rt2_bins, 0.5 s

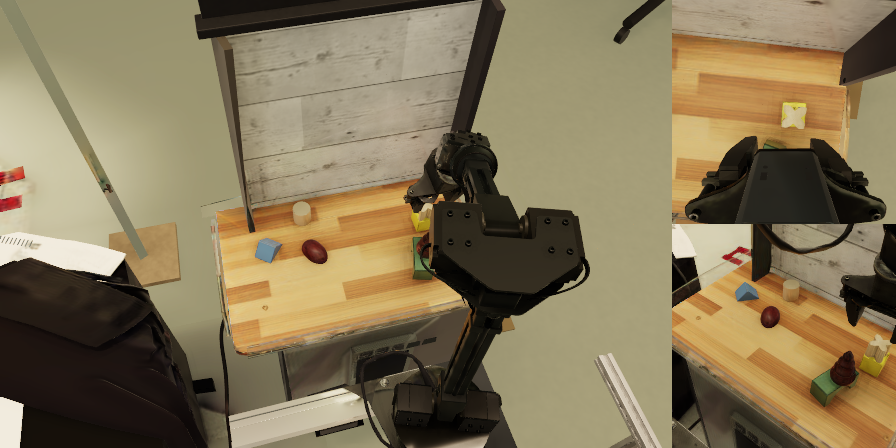R 291 -90 106, 26 2 -97, 10 -100 0, 43. Camera -142 156 744, 55 -13 -83, -23 -97 0

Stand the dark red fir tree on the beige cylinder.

0 107 134 129 130 120 137 43
